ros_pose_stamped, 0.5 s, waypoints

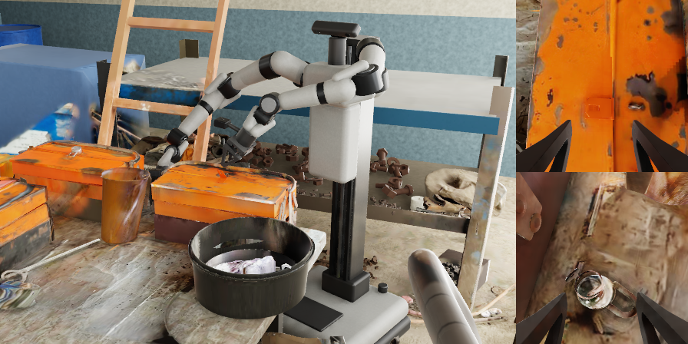R 459 -415 55, 48 33 -81, 56 -83 0, 54. L 420 -101 277, 20 -55 -81, -95 -32 -1, 50. Camera 1678 1152 887, -70 -63 -34, -67 75 0
right_pose: {position: {x: 0.4585, y: -0.4154, z: 0.0548}, orientation: {x: -0.910, y: -0.281, z: -0.292, w: 0.090}}
right_gripper: {position: 0.0544}
left_pose: {position: {x: 0.4198, y: -0.1014, z: 0.2765}, orientation: {x: 0.773, y: -0.554, z: 0.253, w: 0.177}}
left_gripper: {position: 0.0504}

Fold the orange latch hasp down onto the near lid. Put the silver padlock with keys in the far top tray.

right_pose: {position: {x: 0.4790, y: -0.3964, z: 0.0206}, orientation: {x: -0.909, y: -0.282, z: -0.293, w: 0.090}}
right_gripper: {position: 0.0557}
left_pose: {position: {x: 0.4159, y: -0.1247, z: 0.2428}, orientation: {x: 0.774, y: -0.552, z: 0.254, w: 0.178}}
left_gripper: {position: 0.0403}
